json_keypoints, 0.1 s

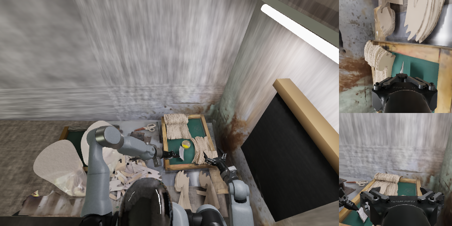R 425 -346 272, 93 25 -27, 26 -97 0, 102. L 457 -150 103, 18 -75 -64, -5 64 -76, 2. Camera -69 -49 1231, 65 -3 -76, -2 -100 2
{"right": {"points": [313.3, -375.5, 304.0, 409.4, -286.7, 272.4, 440.7, -404.4, 271.8]}, "left": {"points": [434.7, -60.3, 179.8, 456.1, -142.9, 94.7, 457.1, -157.0, 111.5]}}

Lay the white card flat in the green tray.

{"left": {"points": [434.8, -60.2, 169.9, 456.4, -143.1, 85.3, 457.2, -156.0, 100.6]}}
